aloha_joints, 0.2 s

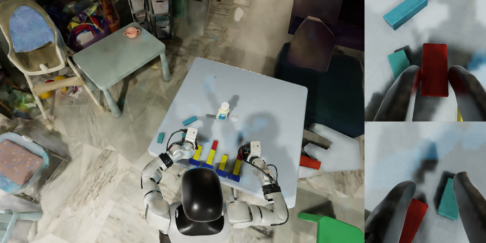R joints -6 -63 -7 -9 67 36 -8, 315 -289 56, 81 2 -59, 2 -100 0, 47. L joints -71 26 -50 11 -88 40 51, 378 -10 57, 67 -23 -71, -33 -95 1, 26. Camera -37 54 1019, 47 -1 -88, -3 -100 0
[-1.231, 0.450, -0.873, 0.197, -1.543, 0.706, 0.889, 0.33, -0.108, -1.095, -0.122, -0.162, 1.170, 0.632, -0.140, 0.60]

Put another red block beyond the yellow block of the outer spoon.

[-1.299, 0.265, -0.945, 0.378, -1.461, 0.657, 0.843, 0.00, -0.108, -1.095, -0.122, -0.162, 1.170, 0.632, -0.140, 0.61]
